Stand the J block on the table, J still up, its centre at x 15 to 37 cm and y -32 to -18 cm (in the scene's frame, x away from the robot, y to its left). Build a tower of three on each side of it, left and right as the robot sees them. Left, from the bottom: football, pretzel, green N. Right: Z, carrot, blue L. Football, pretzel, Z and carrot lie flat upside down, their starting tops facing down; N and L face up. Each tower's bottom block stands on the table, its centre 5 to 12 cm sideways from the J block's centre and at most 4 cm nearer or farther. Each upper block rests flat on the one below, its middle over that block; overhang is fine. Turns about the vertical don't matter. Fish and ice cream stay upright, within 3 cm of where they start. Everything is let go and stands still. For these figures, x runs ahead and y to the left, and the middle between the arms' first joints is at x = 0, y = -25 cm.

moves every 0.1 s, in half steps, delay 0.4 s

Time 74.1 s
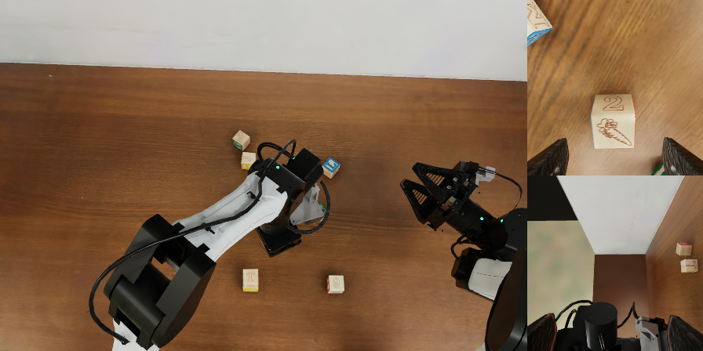C564 R569678340427498568496600499067 L508716322499600499546500411060

L491550491494500504500
L491542491493500507500
L489538489491500507500
L491534489493500507491
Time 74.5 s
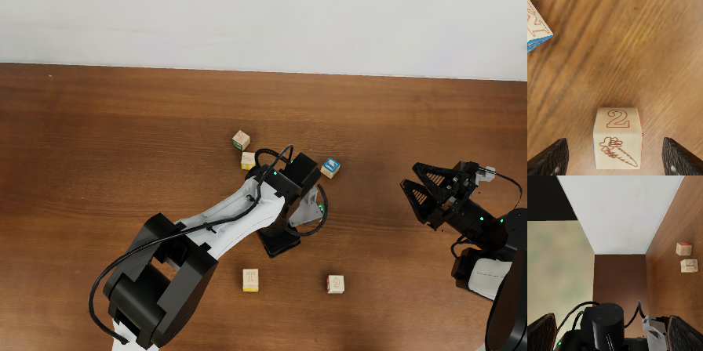C564 R569678340427498568496600499067 L508720323501600501547501412060

L491532489493500507491
L491532489493500507500
L491530489493500507500
L493526491492500505500
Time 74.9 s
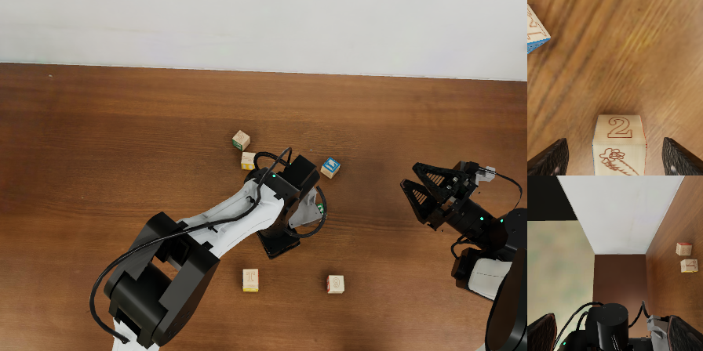C564 R569678340427498568496600499067 L508721323501600502548501412058

L496516494
L498506498498500502467
L500502500500500500467
L500500500500500500484
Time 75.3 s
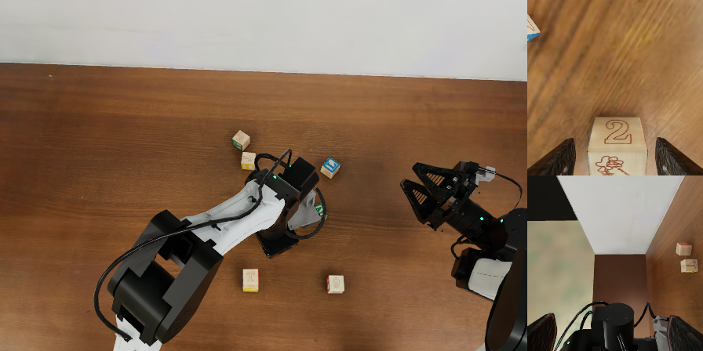C564 R569678340427498568496600499067 L507724322499600499548500412052

L500500500500500500489
L500500500500500500489
L500500500500500500489
R494500499500498500492 L507472509505500494490
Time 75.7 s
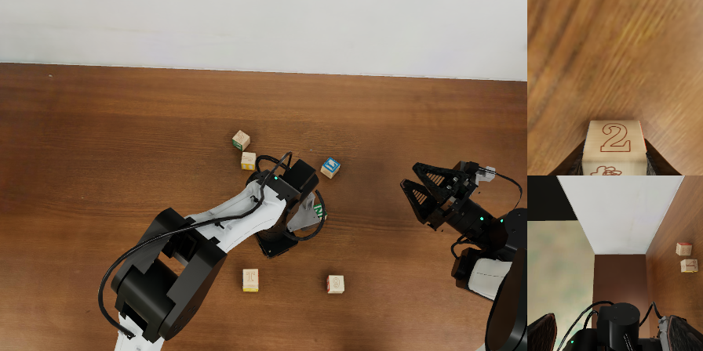C564 R569678340427498568496600499067 L507725322498600499548500412030

R488500495500496500492 L516446519511502489490
R486500495 L518436523513502487490
R473500490500492500500 L518408523516504477490
R459500485500488500500 L518388521519506466490
R446502481498484500500 L515380515520510456490
R442504475498484500500 L512392503518514452490
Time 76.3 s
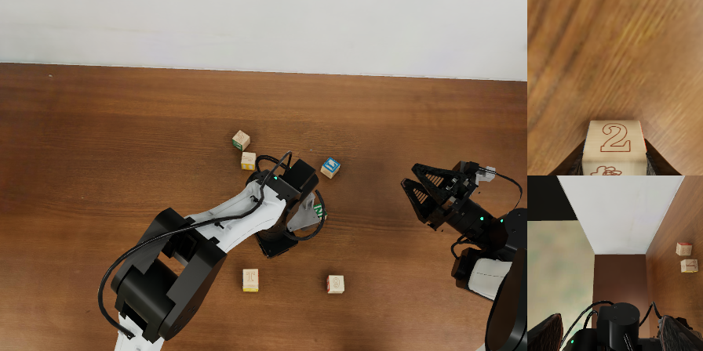C564 R569677339427498568497600499060 L507724322499600500548500412030

R441508473496484500500 L512412499516518450490
R441514473494484501500 L512422495514520451490
R441514473494484503500 L513430493514520449490
R441514473494484503500 L515434493514522447490
